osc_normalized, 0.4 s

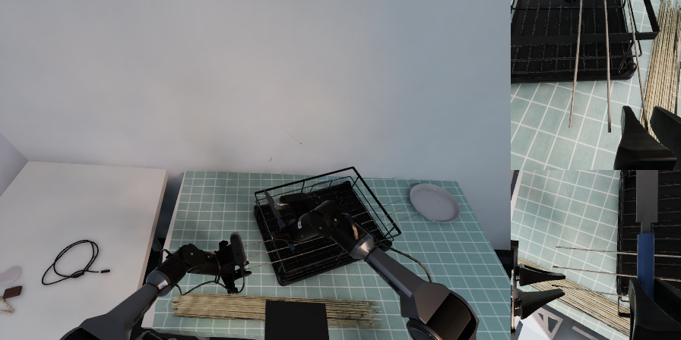R 292 -21 216, 22 30 -93, 36 -91 -21, 15. L 218 97 137, 20 -64 -74, -95 -31 0, 21. Camera -50 53 925, 63 4 -77, 6 -100 0

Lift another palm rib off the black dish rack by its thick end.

[0.000, 0.000, 0.000, 0.000, 0.000, 0.000, 1.00, -0.001, 0.000, 0.003, 0.009, 0.001, -0.001, 0.79]
